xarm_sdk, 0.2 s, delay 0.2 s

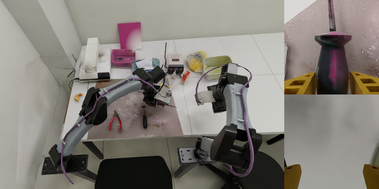R 213 -406 161, 23 -8 -97, 97 5 23, 72. L 291 -142 60, -2 -33 -94, -89 43 -13, 35. Camera -184 -47 891, 53 -2 -85, -6 -100 -2
right.set_servo_cartesian([213.1, -405.8, 161.0, 166.8, 5.3, 91.9])
right.set_gripper_position(655)
left.set_servo_cartesian([290.7, -142.4, 59.8, -172.1, -17.8, -118.1])
left.set_gripper_position(318)

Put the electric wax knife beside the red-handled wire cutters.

right.set_servo_cartesian([213.0, -405.5, 161.0, 166.8, 5.3, 91.9])
right.set_gripper_position(662)
left.set_servo_cartesian([260.0, -91.5, 86.9, -176.4, -11.7, -66.0])
left.set_gripper_position(105)
